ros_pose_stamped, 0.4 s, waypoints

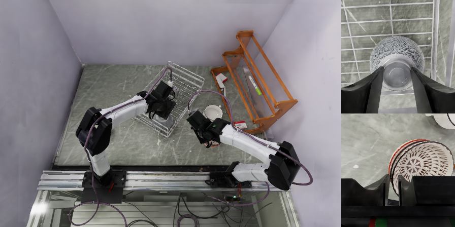R 194 -174 98, 48 -2 -88, 42 -87 25, 16. L 321 28 114, 44 -33 -84, -59 -81 1, 46. Camera -189 29 957, 52 -4 -86, 0 -100 4
right_pose: {position: {x: 0.1945, y: -0.1739, z: 0.0983}, orientation: {x: 0.939, y: 0.240, z: 0.236, w: 0.073}}
right_gripper: {position: 0.0157}
left_pose: {position: {x: 0.3209, y: 0.0279, z: 0.1140}, orientation: {x: 0.911, y: -0.298, z: 0.269, w: 0.091}}
left_gripper: {position: 0.0463}

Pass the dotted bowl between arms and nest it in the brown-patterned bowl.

right_pose: {position: {x: 0.1950, y: -0.1713, z: 0.1481}, orientation: {x: 0.943, y: 0.235, z: 0.232, w: 0.049}}
right_gripper: {position: 0.0163}
left_pose: {position: {x: 0.3266, y: 0.0288, z: 0.1436}, orientation: {x: 0.903, y: -0.293, z: 0.297, w: 0.103}}
left_gripper: {position: 0.0000}
